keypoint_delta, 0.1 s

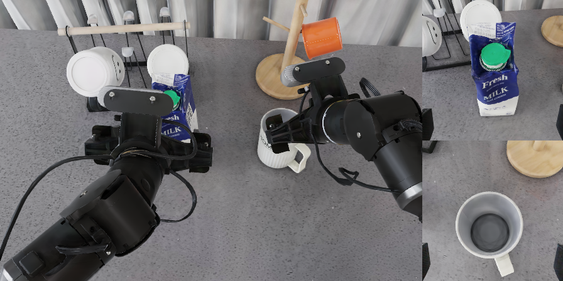R 147 523 365, -18 81 56, 95 -1 31, 100. L -75 470 307, 6 61 79, 100 1 -8, 100. Camera 683, 0 85 53, 100 0 0

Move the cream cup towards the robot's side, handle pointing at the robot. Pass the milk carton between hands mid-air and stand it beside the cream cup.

R499502501500500501500500500 L500502503501501499501501499
